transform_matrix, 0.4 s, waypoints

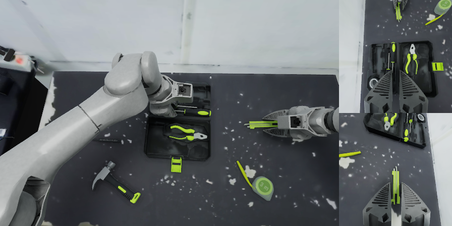R 592 -295 36, 27 29 -92, 96 3 29, 34. L 625 52 90, 11 -24 -96, -99 7 -13, 21. Camera 330 56 808, 37 1 -93, 1 -100 -1
right matrix: -0.107 0.957 0.270 0.592 0.956 0.025 0.291 -0.295 0.272 0.289 -0.918 0.036; gripper: 0.034
left matrix: -0.097 -0.989 0.115 0.625 -0.969 0.067 -0.236 0.052 0.226 -0.134 -0.965 0.090; gripper: 0.021

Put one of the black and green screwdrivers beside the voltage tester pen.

right matrix: -0.104 0.956 0.276 0.594 0.959 0.023 0.283 -0.299 0.265 0.294 -0.918 0.074; gripper: 0.035
left matrix: -0.100 -0.991 0.086 0.644 -0.970 0.078 -0.231 -0.004 0.223 -0.107 -0.969 0.074
